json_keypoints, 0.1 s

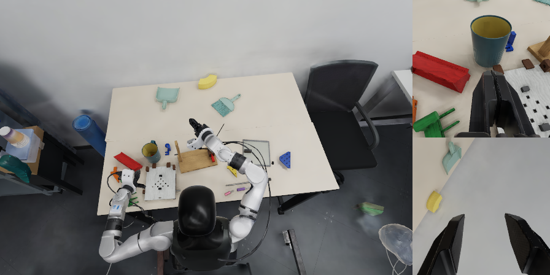R 440 22 297, 82 49 -30, -1 53 85, 44. L 290 298 121, 88 -20 -43, -22 -98 0, 0. Camera -85 -32 1110, 48 0 -88, -3 -100 -2
{"right": {"points": [341.2, -36.7, 332.5, 439.9, 5.0, 269.8, 439.2, 39.1, 323.9]}, "left": {"points": [184.5, 321.6, 173.0, 287.9, 288.2, 121.1, 292.3, 307.7, 121.0]}}

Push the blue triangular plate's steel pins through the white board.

{"right": {"points": [358.2, -57.4, 335.2, 459.0, -8.4, 281.5, 459.6, 14.0, 341.9]}, "left": {"points": [184.8, 321.5, 174.6, 289.4, 288.5, 124.8, 293.7, 308.1, 124.9]}}
